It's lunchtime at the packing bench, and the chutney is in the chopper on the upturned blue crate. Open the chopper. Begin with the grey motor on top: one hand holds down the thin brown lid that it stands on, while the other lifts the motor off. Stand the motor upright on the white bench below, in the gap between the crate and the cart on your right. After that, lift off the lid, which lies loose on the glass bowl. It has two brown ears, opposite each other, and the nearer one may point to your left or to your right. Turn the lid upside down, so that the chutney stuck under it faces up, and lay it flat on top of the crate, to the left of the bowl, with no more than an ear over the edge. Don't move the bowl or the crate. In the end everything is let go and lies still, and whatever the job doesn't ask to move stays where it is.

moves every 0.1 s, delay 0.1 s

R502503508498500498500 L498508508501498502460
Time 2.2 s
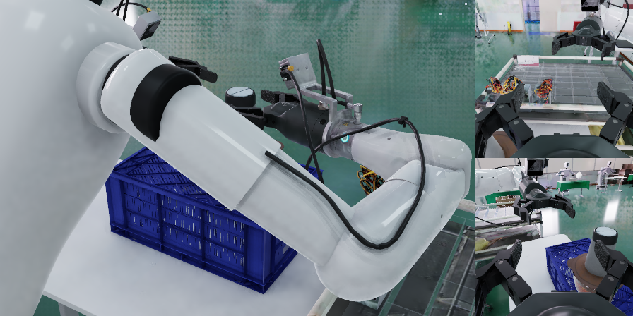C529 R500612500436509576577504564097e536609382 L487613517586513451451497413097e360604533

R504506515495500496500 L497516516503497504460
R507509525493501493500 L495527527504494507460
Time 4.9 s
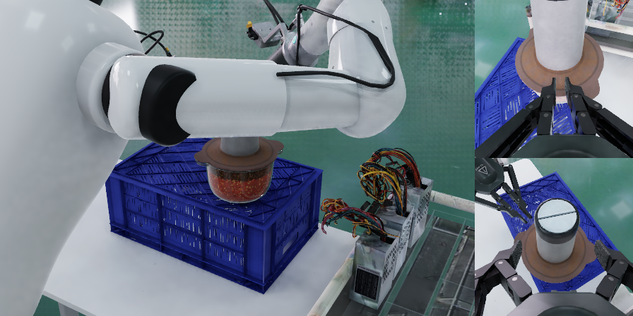C529 R505635550464569563587501549097e544583435 L482660560581557485482500402013e362598537

R485522523497499498500 L511514498
R488516518 L505511500
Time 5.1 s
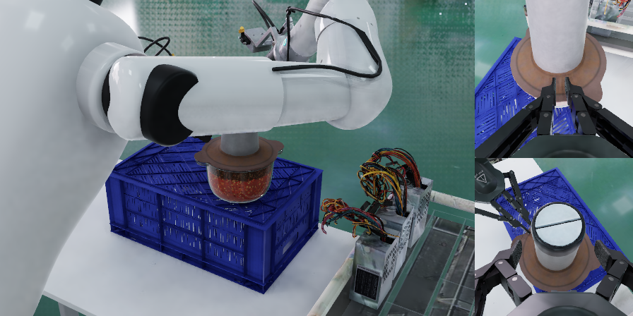C529 R502641556465571561587501549097e540583442 L485664559581557485482500402013e364601537

R490512513499499499500 L501508500
R495506507e496495507 L500504501
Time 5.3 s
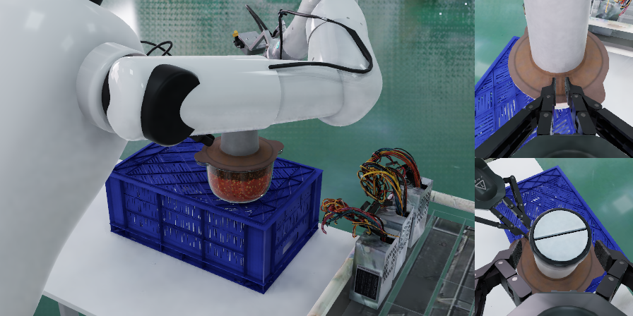C529 R500644558465572560587501550097e538583445 L486666559581557485482500402013e365602537

R497501503e500495502
R500498502
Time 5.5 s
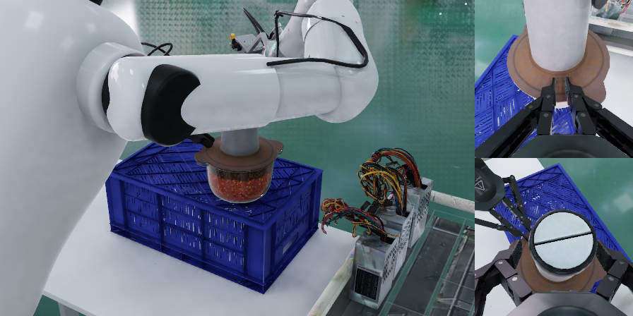C529 R499645559465572559586501550097e538583446 L486666559581557485482500402013e365602537

hold
hold
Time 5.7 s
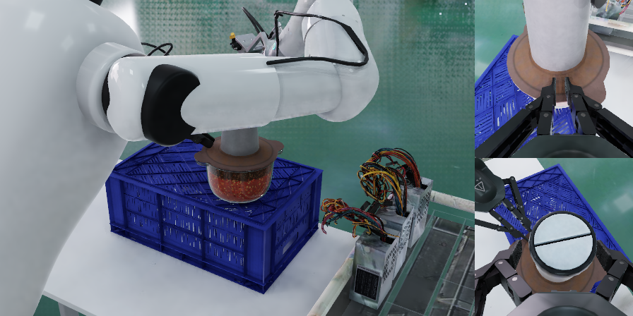C529 R499645559465572559586501550097e538582446 L486666559581557485482500402013e365602537

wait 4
R500500500500500500461 L500503501
R500501501500500500461 L500506500
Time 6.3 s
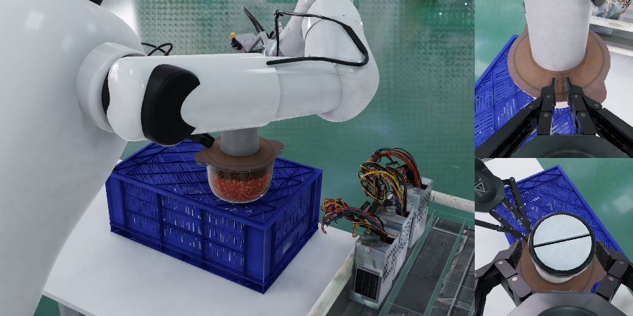C529 R500645559465572560587501550092e538582446 L486666559581557485482500402013e365602537

R500500500500500500472 L500506499
R499500499499500500484 L499506499
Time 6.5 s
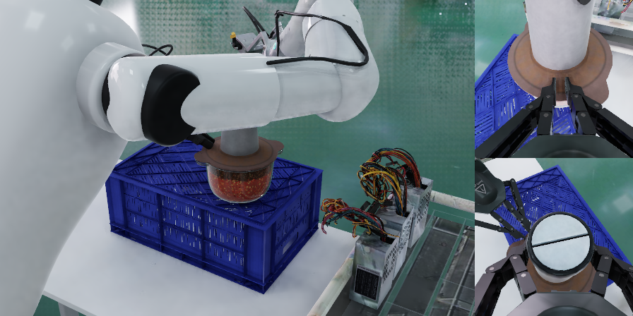C529 R500645559465572560587500550075e538582446 L486667559581557486482500402013e366602536

R499500499499500500484 L498506499
R499500499500500500484 L498507499
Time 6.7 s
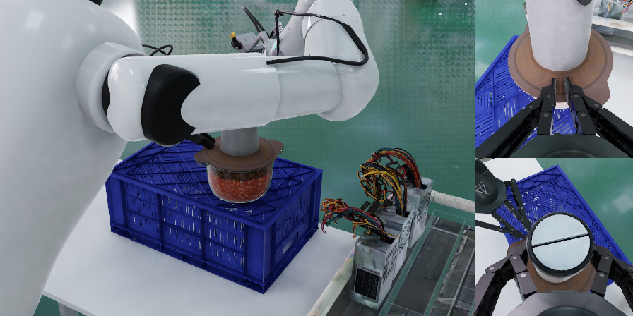C529 R500645559465572560587501550075e538582446 L486667560581556486482501402013e366603536

R500495499 L497507499
R500489499e503487499 L497507498
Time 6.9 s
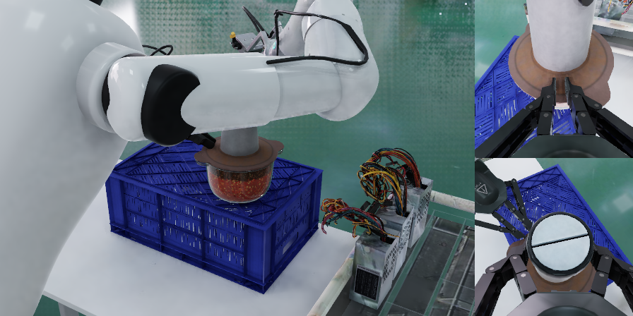C529 R500645559465573559587500550075e538582446 L487667560582556486482500402013e366603536

R501479500e503480499 L496507498
R503469504501501500490 L496507498
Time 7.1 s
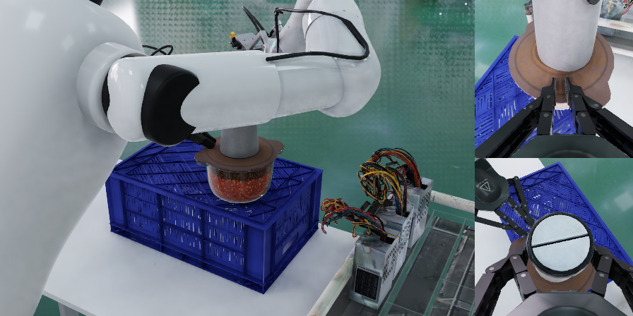C529 R500643557465574558586501550075e539578446 L487667560582556486482500402013e366603536

R518469503502507500490 L496506498
R531475498502511500490 L497505498
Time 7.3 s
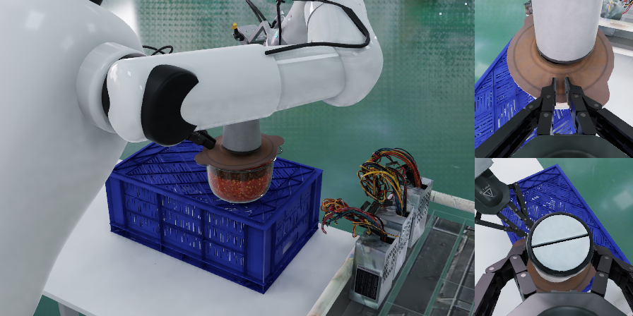C529 R502637557467574559589502546075e540575445 L487667560582556486482500402012e366603536

R550484494502515499490 L495499499
R560487494502518499490 L493494499
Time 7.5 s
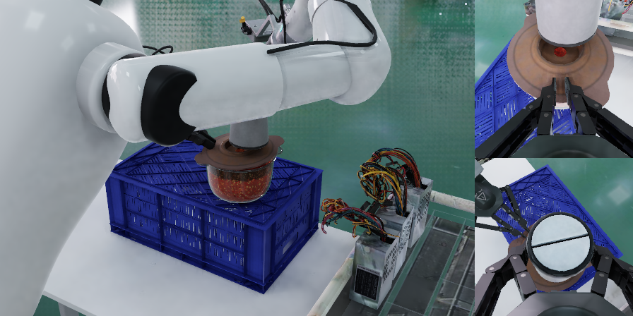C529 R511636555474574562593502537075e542574441 L486667560581556486483500402012e365603536

R563490493503519499490 L491485499503502499500
R563489493503520499490 L492476499506503495500
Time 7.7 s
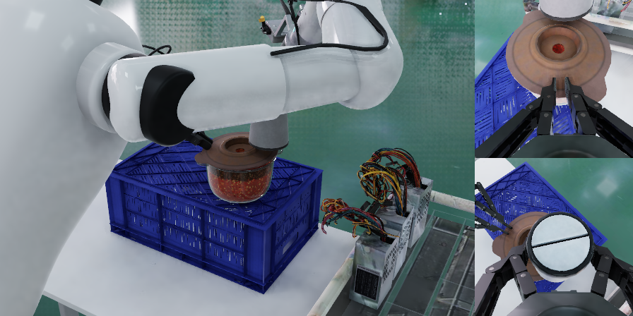C529 R521636553481574564596502527075e544574437 L484667559581557485482501402012e364602536

R563494492503520499490 L493478498511503491500
R563497492502519498490 L494485497515504488500
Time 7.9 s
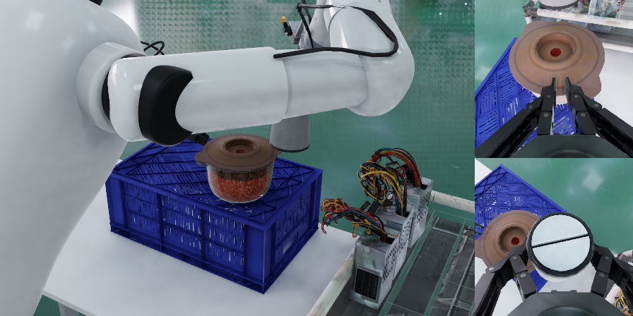C529 R533636551490574567599502512075e547574431 L482663559583555487479508403012e360601534

R559508493502517499490 L494491495517504488500
R555516494503516499490 L495492496518503487500
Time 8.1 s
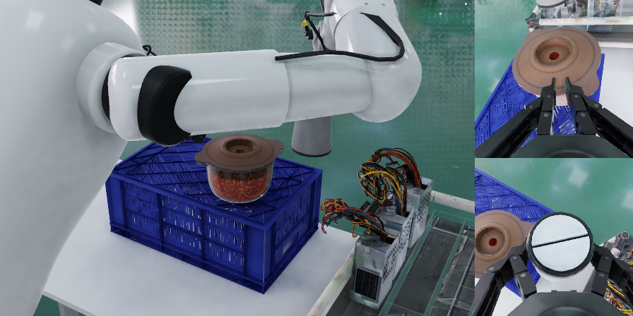C529 R546638548500574567600502498075e548575428 L480662558586550490476522405012e355603530

R537534497502511499490 L495493495519502487500
R521545501502506498490 L496494494519501488500
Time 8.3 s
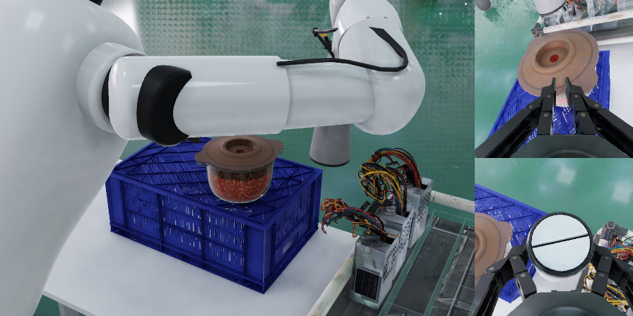C529 R558647546509574567599501485075e548580424 L478661556591541495476542412012e349608522

R504551505502504499490 L496494493520500489500
R499551508502504499490 L495495494521499489500
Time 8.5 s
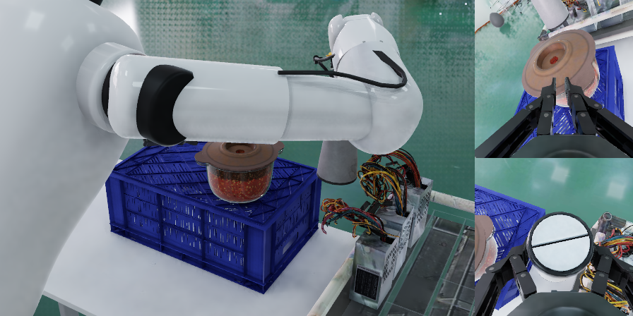C529 R560660545512574566598501481075e547587423 L477661554594535500479557421012e346612514

R495550511503506499490 L494497493521499490500
R492550513503508499490 L494497493521498490500
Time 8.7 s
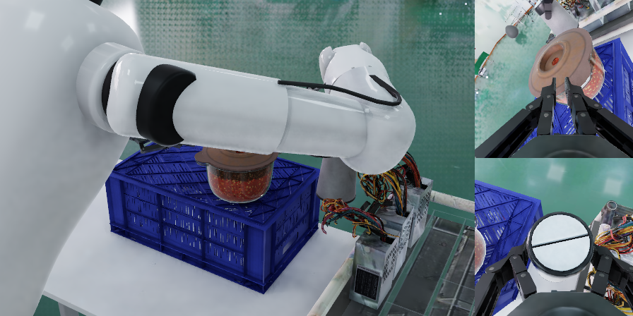C529 R560672545515574565597502475075e545595424 L475662552596529505482571432012e345618505

R495550510502514498490 L493499492522496491500
R499547509502519498490 L492501491522495492500
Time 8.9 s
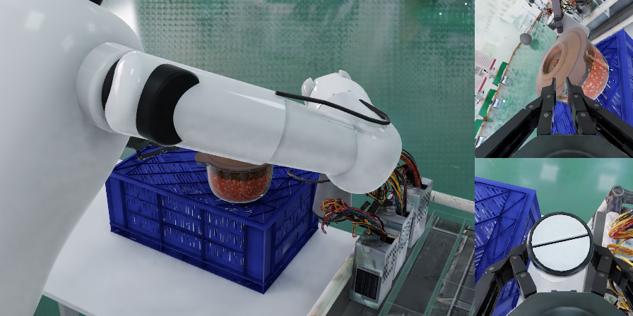C529 R559682545520574564595502468075e542601425 L474662551597523510486581443012e346623497

R501545508502517497490 L493503492523494493500
R502544508502515498490e459540522 L493503494523493494500
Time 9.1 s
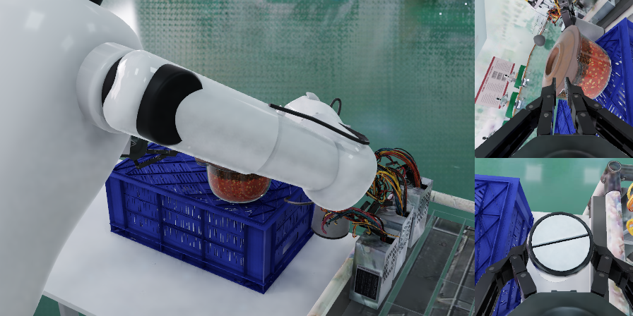C529 R560696545532574559587501451075e533613430 L472664548597515518493593463012e349629484

R502543506501509499490 L496506494522492495500
R500541508502502499490 L498508495523492496500
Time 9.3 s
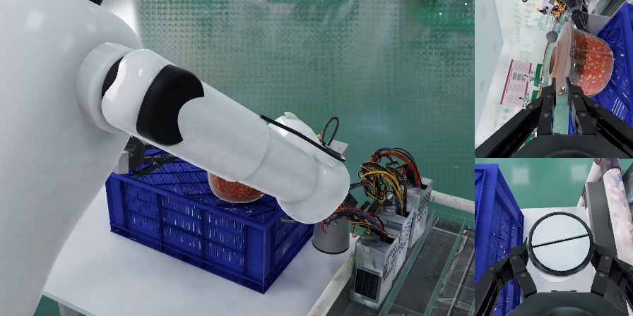C529 R561705544537574556583500445075e527619433 L471666547597510523495597476012e353633478

R500528510503499499490 L501506497517493497500
R500519508 L502502501512494497500
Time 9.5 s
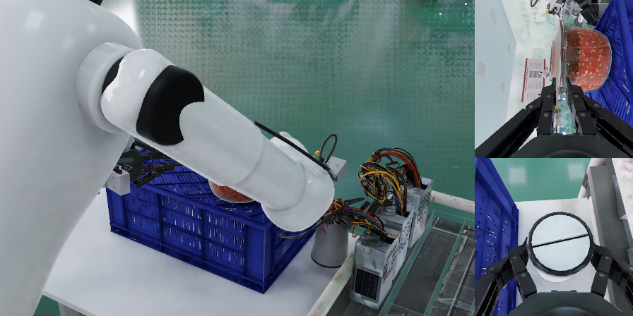C529 R562714544538574555583500444075e523623434 L470669544596505529497600491012e359637472

R499505510 L501497505507496497500
R498496511e502496505 L500495506501498498500e500500502
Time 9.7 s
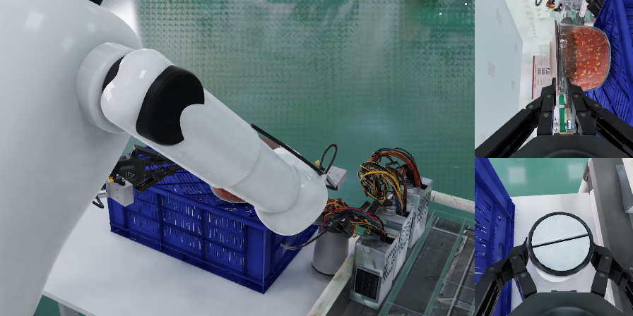C529 R562719544538574556583500443075e521624434 L471670543595502532498600499012e363638469

R499491511e504494504 L500492507e496498504
R501490509 L499495505
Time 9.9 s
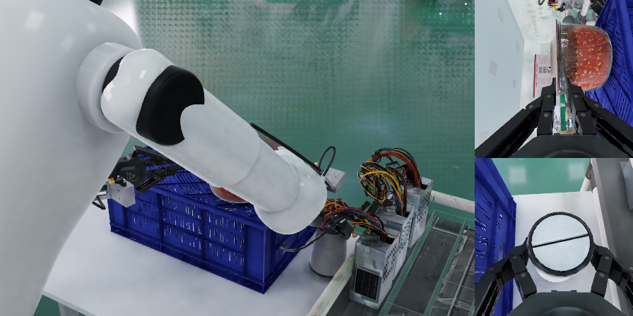C529 R561720544538574556583500444075e521624435 L471670544595501532499600499012e363638469

R502491507 L499495505
R501492507 L499495505
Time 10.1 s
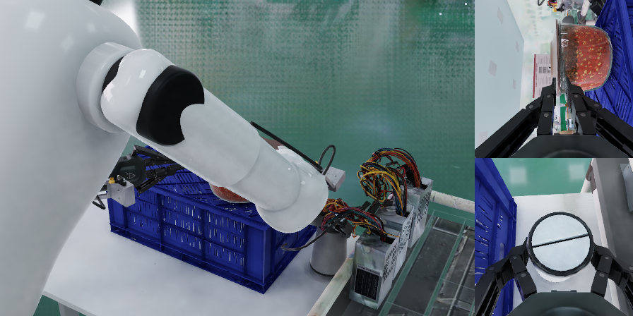C529 R561719545538574556583500444075e521623435 L471670544595501532499600499012e363638469

R501494506 L500496504
R501496504 L500497503
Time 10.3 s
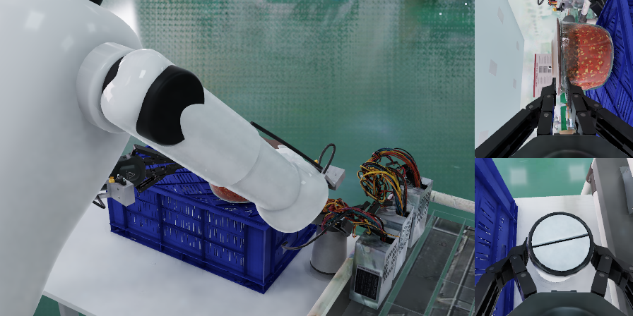C529 R561718545538573557583500444075e521623435 L471669544595501533499600499012e363638469

R500497503 L500498502
hold
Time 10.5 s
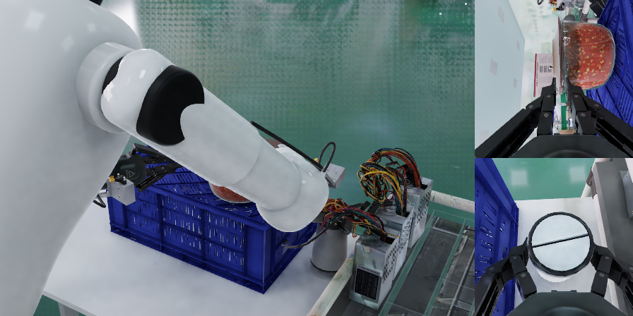C529 R562718546538573557583500444075e521623435 L471669545594501533500600499012e363638469

hold
hold
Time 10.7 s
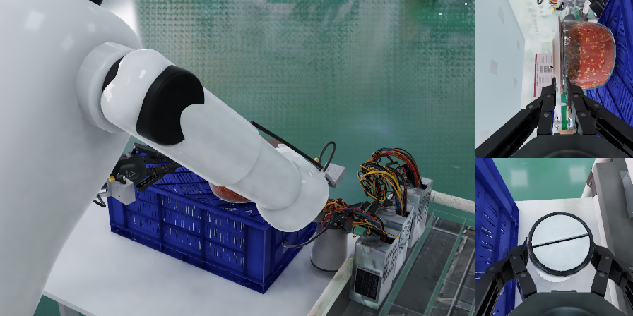C529 R562717546538573557583500444075e521623435 L471669545594501533500600499012e363638469

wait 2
R500508500
R500515500
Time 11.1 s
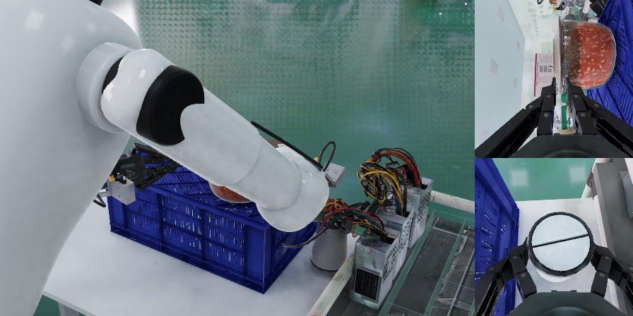C529 R562718547538573557583500444075e521623435 L471669545594501533500600499012e363638469

R498515499
R497512500
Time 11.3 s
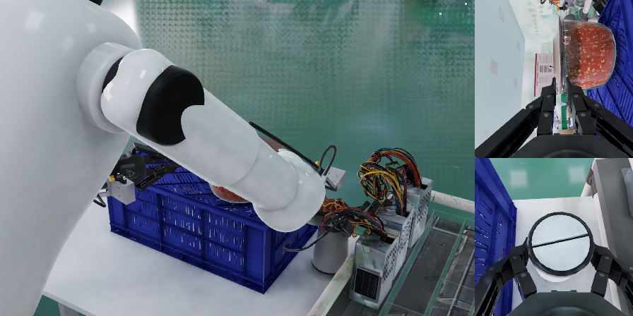C529 R562721546538573557583500444075e520624436 L471669545594501533500600499012e363638469

R498506501
R498503500e502496503
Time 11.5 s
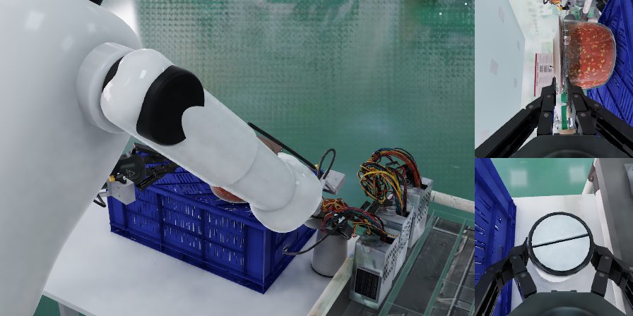C529 R562722546538573557583500444075e519624436 L471669545594501533500600499012e363638469

R499502500e503496502
R499501499
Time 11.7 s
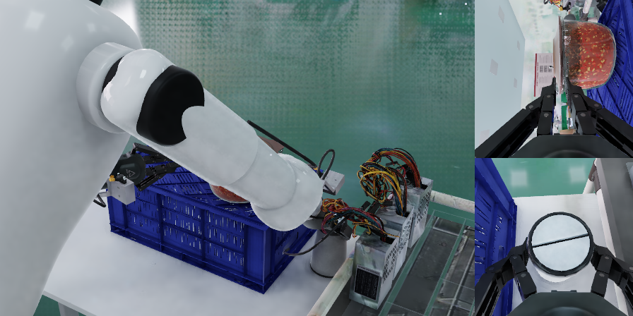C529 R561722547538572558583501445075e520624437 L471669545594501533500600499012e363638469

R501501498
R501502498
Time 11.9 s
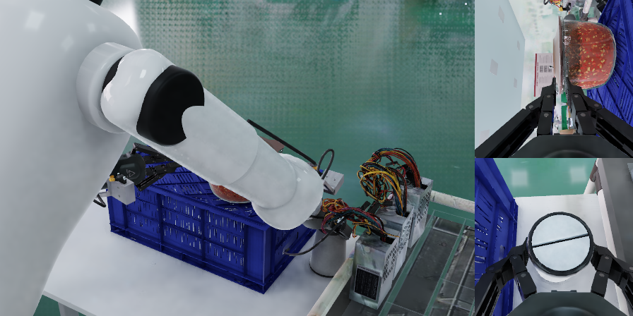C529 R561722547538572558583501445075e520623437 L471669545594501533500600499012e363638469

R501502498
hold
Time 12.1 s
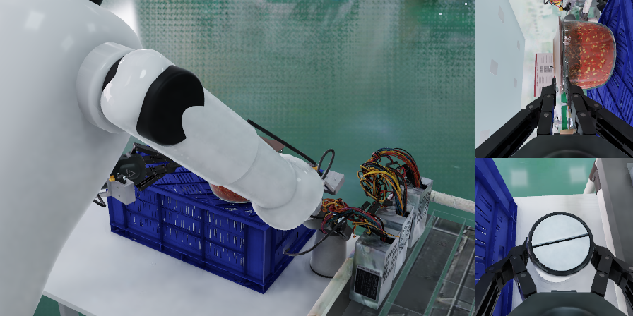C529 R562722547538572558583500445075e520623437 L471669545594501533500600499012e363638469

hold
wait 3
R500502499500501500519
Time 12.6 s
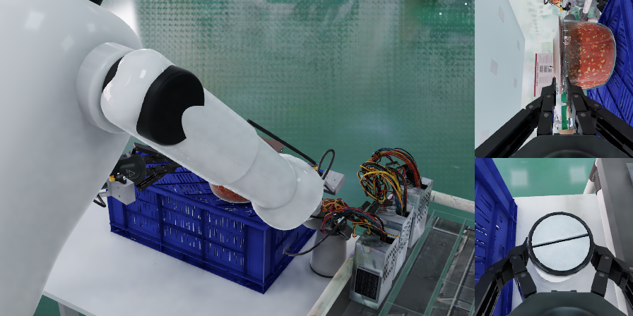C529 R562722547538572558583500445075e520623437 L471669545594501533500600499012e363638469

R500503499500501500519
R499502498499500500515
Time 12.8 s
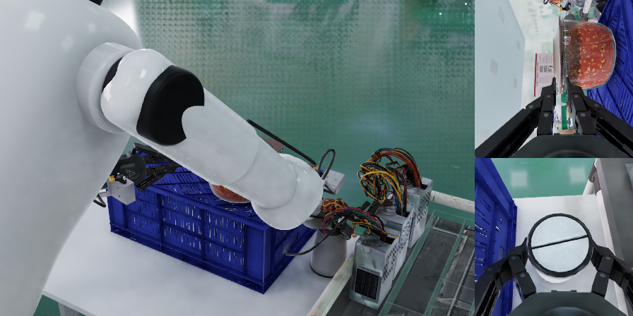C529 R562722547538572558583501444083e520623437 L471669545594501533500600499012e363638469

R499502497499500501505e505495501
R499488498 Le494497505
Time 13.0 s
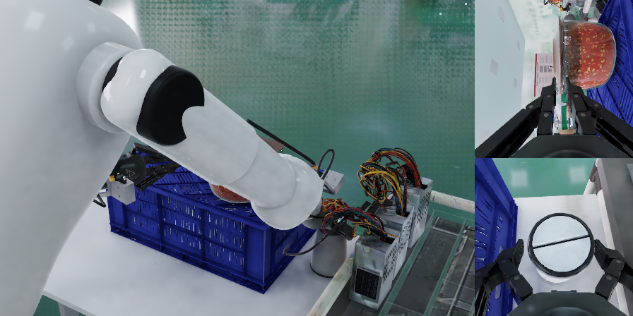C529 R561722547538572558583501444093e520623437 L471669545594501533500600499012e362638470

R500475498 Le492497506
R500460499 L498502500
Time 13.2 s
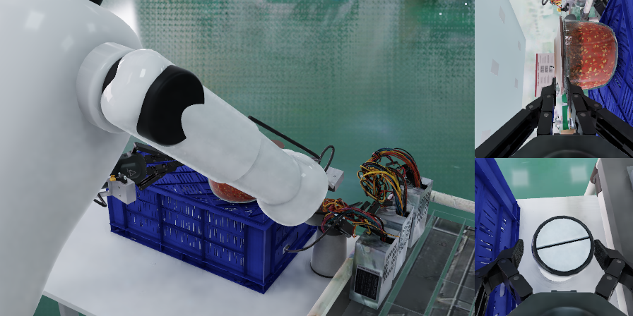C529 R561718548537573558583502445093e523621437 L471668545594500533500600500012e362638470

R501451496499500499500
R500444498500494499500 L504502501
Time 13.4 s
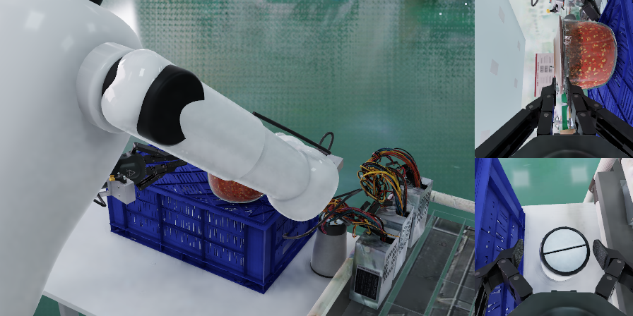C529 R559706549537572558584501446093e528616435 L471669545594500533500600500012e361637471

R500444498499489500500 L508502502
R503445495499483500500e539453477 L512501504
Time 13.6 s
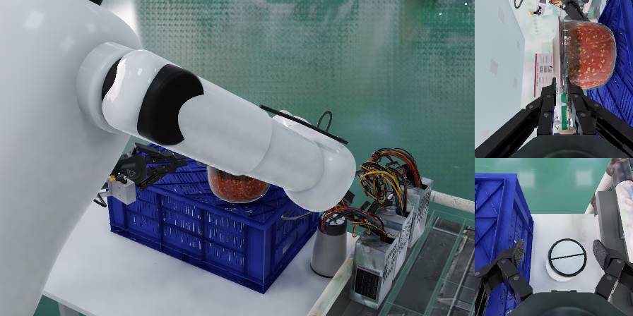C529 R558696549533572561588501452093e533611433 L472669545594501533500600500012e361638471

R501444497499479500500 L514499505e499500509
R507443493500484501500 L516497505e498499511
